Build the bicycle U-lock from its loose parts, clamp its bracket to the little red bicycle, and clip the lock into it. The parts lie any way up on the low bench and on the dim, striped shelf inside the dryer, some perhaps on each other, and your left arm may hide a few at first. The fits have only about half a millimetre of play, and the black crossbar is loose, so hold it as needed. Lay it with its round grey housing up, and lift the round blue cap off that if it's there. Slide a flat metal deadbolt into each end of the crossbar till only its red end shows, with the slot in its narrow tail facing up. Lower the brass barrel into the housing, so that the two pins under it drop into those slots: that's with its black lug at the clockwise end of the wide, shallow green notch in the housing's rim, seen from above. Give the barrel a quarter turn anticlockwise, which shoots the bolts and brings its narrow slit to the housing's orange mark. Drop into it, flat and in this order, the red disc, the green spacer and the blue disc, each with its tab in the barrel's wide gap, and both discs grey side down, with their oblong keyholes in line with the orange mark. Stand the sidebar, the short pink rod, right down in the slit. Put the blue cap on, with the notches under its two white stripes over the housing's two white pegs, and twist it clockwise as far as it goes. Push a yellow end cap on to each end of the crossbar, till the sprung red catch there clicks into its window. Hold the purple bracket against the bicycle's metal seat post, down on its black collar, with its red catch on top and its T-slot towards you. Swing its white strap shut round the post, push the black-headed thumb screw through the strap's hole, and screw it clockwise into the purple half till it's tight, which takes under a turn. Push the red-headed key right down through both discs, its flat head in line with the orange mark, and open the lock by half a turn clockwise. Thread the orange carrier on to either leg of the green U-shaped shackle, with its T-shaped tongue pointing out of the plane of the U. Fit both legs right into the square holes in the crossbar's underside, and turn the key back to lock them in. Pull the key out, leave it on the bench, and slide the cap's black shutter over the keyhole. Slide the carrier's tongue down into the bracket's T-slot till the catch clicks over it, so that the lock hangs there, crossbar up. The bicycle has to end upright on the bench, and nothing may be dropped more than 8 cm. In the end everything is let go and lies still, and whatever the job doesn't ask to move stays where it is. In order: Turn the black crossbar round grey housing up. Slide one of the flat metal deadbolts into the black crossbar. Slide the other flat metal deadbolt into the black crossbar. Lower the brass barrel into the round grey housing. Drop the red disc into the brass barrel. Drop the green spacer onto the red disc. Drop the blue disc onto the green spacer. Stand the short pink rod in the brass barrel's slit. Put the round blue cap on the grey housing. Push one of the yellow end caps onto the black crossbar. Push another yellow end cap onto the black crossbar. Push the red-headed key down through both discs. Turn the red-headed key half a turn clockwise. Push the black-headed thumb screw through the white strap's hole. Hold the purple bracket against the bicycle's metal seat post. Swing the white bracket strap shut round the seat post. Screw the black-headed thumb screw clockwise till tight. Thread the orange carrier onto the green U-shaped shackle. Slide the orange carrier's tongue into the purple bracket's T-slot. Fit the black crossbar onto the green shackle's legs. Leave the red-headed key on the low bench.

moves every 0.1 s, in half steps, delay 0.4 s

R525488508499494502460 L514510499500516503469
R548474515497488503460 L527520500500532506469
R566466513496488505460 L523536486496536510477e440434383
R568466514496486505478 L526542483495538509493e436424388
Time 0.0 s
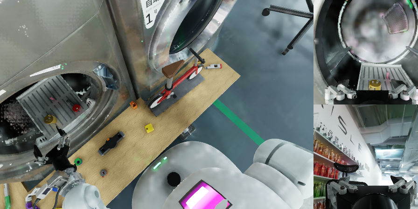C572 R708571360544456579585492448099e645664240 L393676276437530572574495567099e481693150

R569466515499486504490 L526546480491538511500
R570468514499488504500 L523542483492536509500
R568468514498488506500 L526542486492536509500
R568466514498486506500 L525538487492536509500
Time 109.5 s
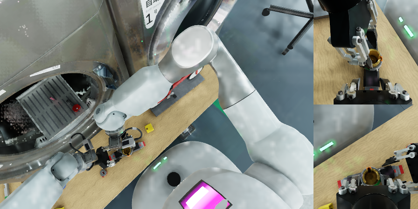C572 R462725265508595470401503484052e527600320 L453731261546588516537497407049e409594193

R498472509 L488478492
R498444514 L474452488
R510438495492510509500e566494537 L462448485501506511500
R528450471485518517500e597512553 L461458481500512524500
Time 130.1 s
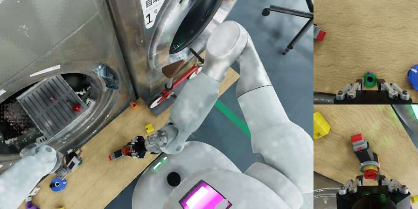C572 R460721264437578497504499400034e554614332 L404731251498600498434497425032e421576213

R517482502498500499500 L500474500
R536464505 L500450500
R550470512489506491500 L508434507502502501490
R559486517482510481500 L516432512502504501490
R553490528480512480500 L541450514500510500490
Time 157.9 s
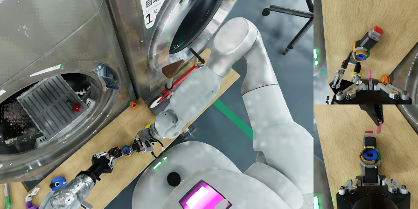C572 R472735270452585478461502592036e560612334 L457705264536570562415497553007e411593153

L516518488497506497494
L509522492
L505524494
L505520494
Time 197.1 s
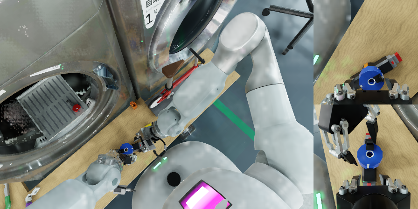C572 R474729271452585478461502592049e565608334 L462719261504596529403497522071e409590190

R537502561500498500500e568492496 L441488461496492502500
R537502561500498500500e568496493 L439492460496492502500
R534500564501498498500 L442494457496492502500e516464458
R534500562500498500500 L441492458496490502500e521454470
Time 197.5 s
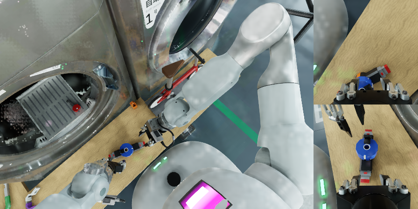C572 R481724278453585475457502590049e576602334 L454716252503597526402498520052e410583179

R535502560500498500500 L437488463496494505500
R524502540 L435488464497494503500
R507500517e521508497 L441492458496492502500e521460479
Re511510499 L442492460496490502500e525450496
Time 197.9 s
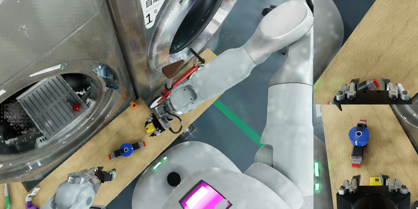C572 R488725288454585474454503589049e586600333 L445716243502598522401499516052e412580170

L436488460495494503500
L435490462495494503500
L439492460495492503500e519472490
L443494458496492502500e520470496
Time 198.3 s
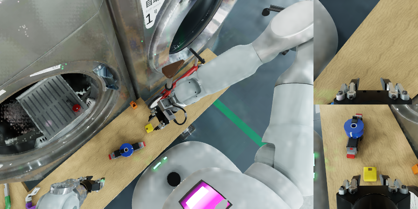C572 R492725295455585473453503588049e593599331 L433715233501598518401499511052e415573163

L439492457495494503500
L439492457495494503500
L442494457495494503500
L442494457493494502500
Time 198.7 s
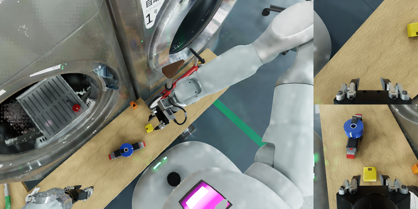C572 R492725295455585473453503588049e593599331 L422714224500599514400499506052e419567161

L443494455494494500500
L440496453493492502500
L442496454495492503500
L445496454495494503500
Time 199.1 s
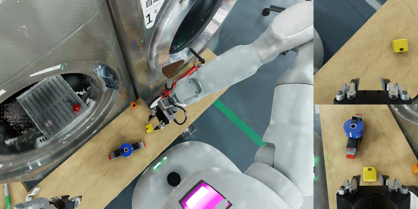C572 R492725295454585473453503588049e594599331 L411713215499600509400498503052e421564160

L446496455494494500500
L464498474
L467504477496496502500
L473510471496496499500e493516486
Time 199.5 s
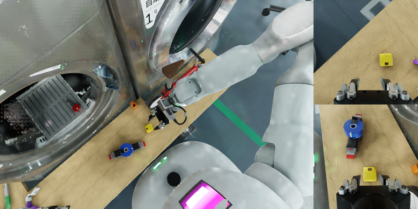C572 R492725295454585473453503588049e594599331 L400713206498600505400498499052e423563158

L470514468494496500500e492522479
L485512481
L498518493
L502522494
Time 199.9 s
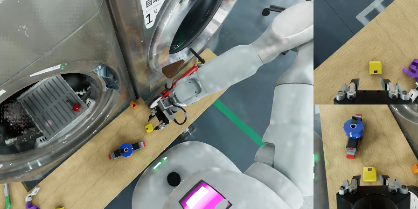C572 R492725295454585473453503588049e594599331 L393712200497600502400498496052e422563158

L502524494
L502522494
L501520496e492522485
L501520496e492524485
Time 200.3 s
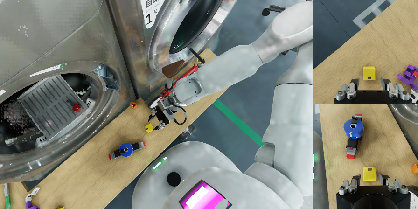C572 R492725295454585473453503588049e594599331 L389714197497600500400497495052e421566156

L503520497
L504518493
L502512494
L503506497
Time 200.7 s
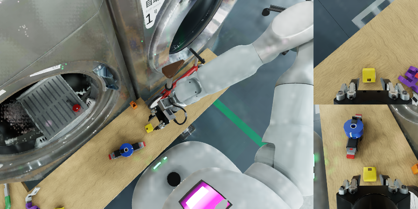C572 R492725295454585473453503588049e594599331 L389718197497600500400497495052e420569155

L501504498
hold
hold
hold
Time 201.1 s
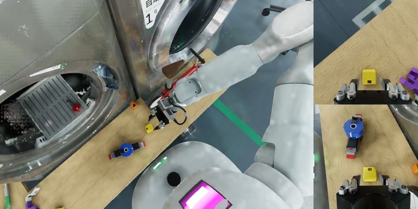C572 R492725295454585473453503588049e594599331 L389720197497600500400497495052e419571154

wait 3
R494522498 L500508500
R490546496 L500516500
R488554495 L503522497
R489544498502502501500e476534509 L504522495
R490526499e489526504 L504516495
R494510500500500500472 L503516497
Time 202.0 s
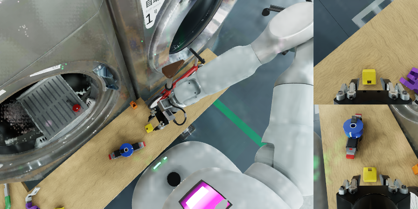C572 R491726295454585473453503588049e593600332 L389721197497600500400497495052e418572154

R495502503500500500472 L501518498e494520489
R499502502500500500480 L503522497e494524489
R500502500500500500486 L505522494
R500502500500500500486 L504520493
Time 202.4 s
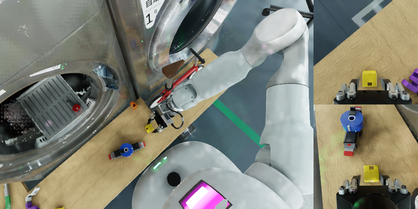C572 R490735294454585474454503589045e588606333 L389725197497600500400497495052e417575155

R500502500500500500486 L504518495
L503518497
L503518497
L503514497
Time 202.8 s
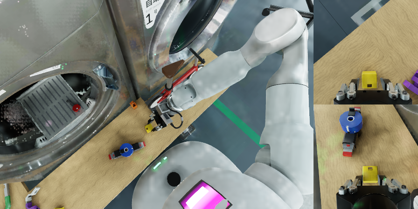C572 R490735294454585474454502589036e587606333 L389728197497600500400497495052e415578154

L504508495500500500470
L503502497500500500470
L504500498498500499479
L504500498498500499486
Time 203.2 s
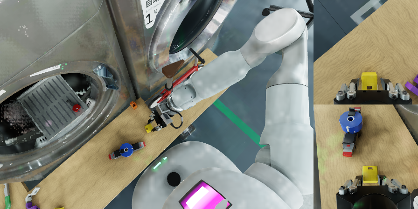C572 R489735294454585474454502589036e587606333 L389731197497600500400497495052e414580154

L503500497500500500486
L501500498500500500486
hold
hold
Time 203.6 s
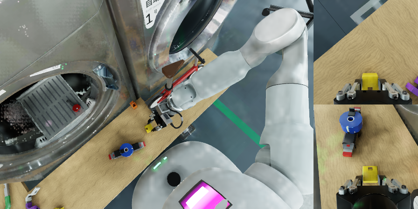C572 R489735294454585474454502589036e587606333 L389732196497600500400497495037e414581154

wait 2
R501478498 L502476501
R501452496 L502452504
R502460467499506502490 L510454531502516501490
R507484440497512503490 L522468554503530503490
R513500421496512502490e513534501 L536488559500534500490
R511502424497510503490e504540501 L542498555500534500490
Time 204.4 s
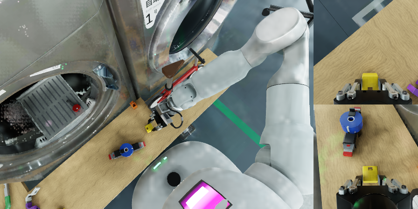C572 R490734294454585474454502589036e588606333 L390731195498600500400498495037e415580154

R495514439497508503490 L544504550497536500490
R484530451 L547506547497536500490
R484520473 L544506550498536499490
R492502493 L546506548498534499490
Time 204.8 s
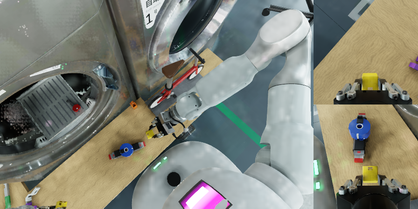C572 R491731284451585478461502592036e590608333 L395724205497600502401497513037e416575159

L543506548497534500490
L546506548497536500490
L544506550497536500490
L547506549498536499490
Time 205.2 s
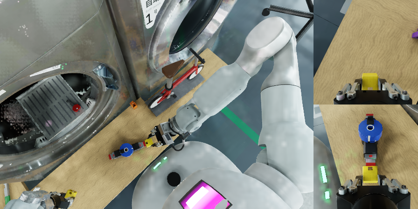C572 R490735276450584478463502593036e585614334 L402725215498600502406497535037e414574168

L544506550498536499490
L546506548497534500490
L546506551497534500490
L546506551498536499490
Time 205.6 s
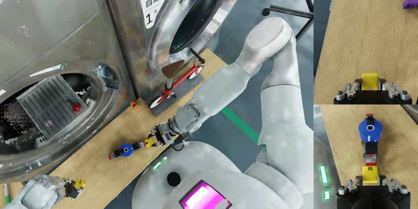C572 R490735276450584478463502593036e585614334 L411725227498600502419497559037e414573181

L543506551499536502490
L540504551499536502490
L528504532498522499490
L520504528499518502490
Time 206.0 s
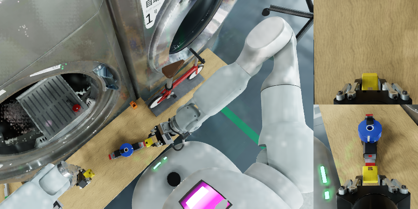C572 R490735276450584478463502593036e585614334 L420726238499600502435498576037e416572194

L523504531499520502490
L528502532500522500490
L514502520500514500490
L511508512500508500490
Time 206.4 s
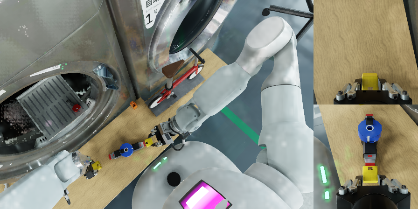C572 R490735276450584478464502593036e585614334 L427727246499600502451498587037e419572204

L511514512
L512514511500504500490
L511512509
L508512509500504500490
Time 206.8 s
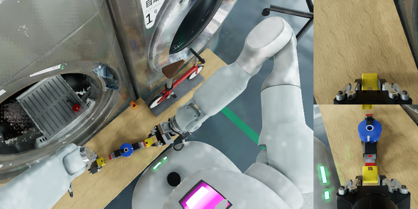C572 R490735276450584478464502593036e585614334 L431727251499600501461498592037e421573210

L509512508
L509512508500504500490
L508508507
L502504504
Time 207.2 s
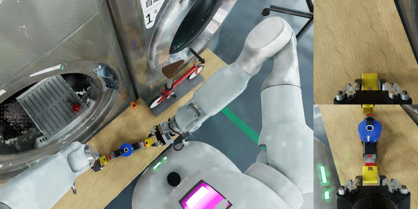C572 R490735276450584478463502593036e585614334 L433730252500600501464499593037e421575213

L499502504
L496500505
L497500503
hold
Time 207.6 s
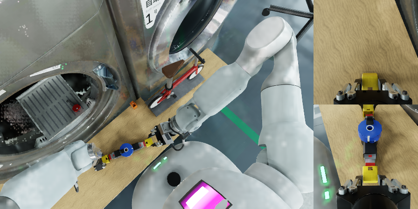C572 R490735276450584478463502593036e585614334 L434731253500600501465499594037e421576215

hold
hold
R493502496501502498490 L505500504
R486502495 L509502508500502500490
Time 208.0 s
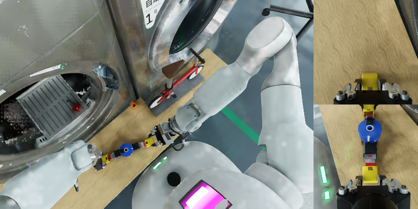C572 R490735276450584478463502593036e585614334 L434732254500600501465499594037e421576215

R478500489 L519502509
R474500493 L525502508
R478500494 L526502507
R483502495 L524504506e494512500
R486502495 L519502503e491512495
R484498497e475494502 L518500500
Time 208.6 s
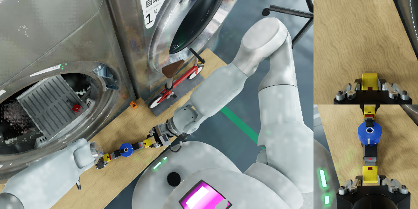C572 R487735275451584479465502593036e582615334 L436732255499600502466498594037e422577216

R483496495e475492502 L521500500
R481498494 L527500503
R478496494 L533500505
R478494494 L534502506501502493490
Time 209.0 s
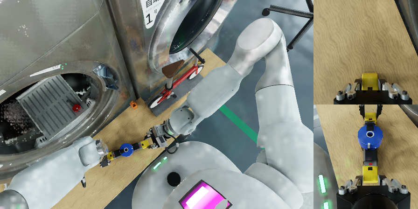C572 R485735274451584479465502593036e579616335 L439732257499600501467498594037e422578217

R478494494 L534502506501502493490e494510498
R487496497 L526500501e494508495
R487496497 L526500501502502494490
R487496494 L524500503502502494490
